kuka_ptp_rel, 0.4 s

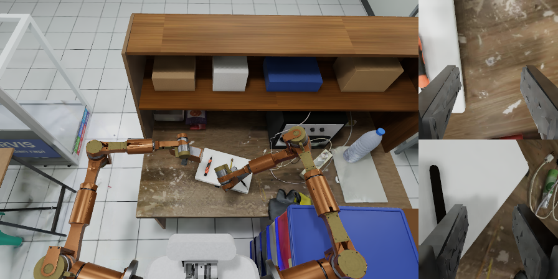R joints 14 83 -19 -92 60 93 73, 468 -206 110, 49 -37 -79, 40 -71 58, 24. L joints -17 76 4 -79 -86 76 115, 533 76 149, 9 -3 -100, 29 96 0, 34. Camera -6 -6 1338, 48 -2 -88, -1 -100 2

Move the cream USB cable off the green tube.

R: PTP_REL {A1 -4.46, A2 -14.50, A3 -3.45, A4 -6.52, A5 -19.53, A6 -12.78, A7 15.00}
R: GRIP(24.3)
L: GRIP(32.4)
